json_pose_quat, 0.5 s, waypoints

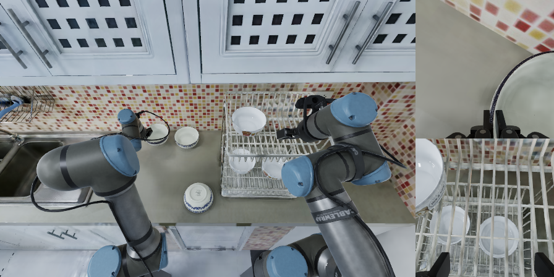R 374 -355 427, 49 2 -87, 3 -100 -1, 88. L 657 343 80, 35 4 -93, 48 -87 14, 8. Camera -80 -60 983, 63 2 -78, 1 -100 -2
{"right": {"position": [0.374, -0.355, 0.427], "rotation": [0.007, -0.967, -0.016, -0.253], "gripper": 0.088}, "left": {"position": [0.657, 0.343, 0.080], "rotation": [0.027, 0.950, 0.256, 0.178], "gripper": 0.008}}

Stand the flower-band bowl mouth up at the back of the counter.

{"left": {"position": [0.657, 0.344, 0.054], "rotation": [0.025, 0.951, 0.256, 0.168], "gripper": 0.000}}
